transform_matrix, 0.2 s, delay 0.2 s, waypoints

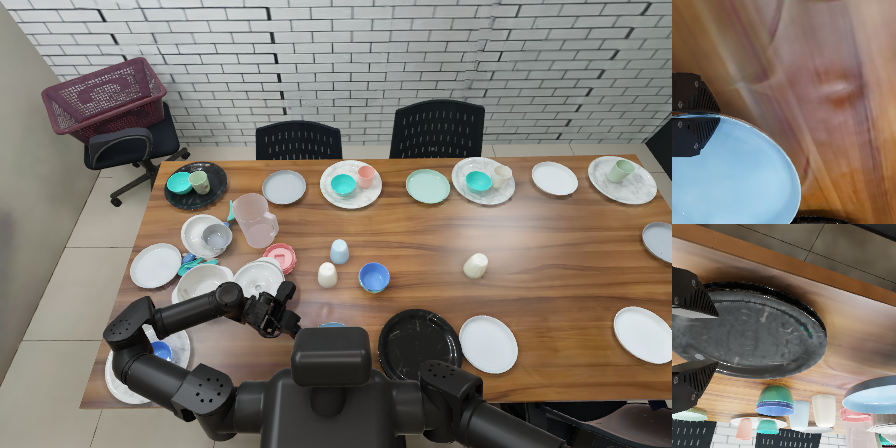R 73 -353 108, 77 33 -55, 50 21 84, 42. L 230 82 88, -17 -40 -90, -33 -84 43, 4. Camera -89 -24 1273, 55 0 -84, -1 -100 -1
right matrix: -0.390 0.504 0.771 0.073 0.921 0.215 0.326 -0.353 -0.001 0.837 -0.547 0.108; gripper: 0.042
left matrix: 0.928 -0.334 -0.166 0.230 -0.373 -0.839 -0.397 0.082 -0.006 0.430 -0.903 0.088; gripper: 0.004

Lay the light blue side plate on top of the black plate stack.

right matrix: -0.387 0.514 0.766 0.070 0.922 0.218 0.320 -0.354 -0.002 0.830 -0.558 0.108; gripper: 0.050
left matrix: 0.931 -0.330 -0.159 0.231 -0.366 -0.837 -0.407 0.081 0.001 0.437 -0.900 0.092; gripper: 0.000
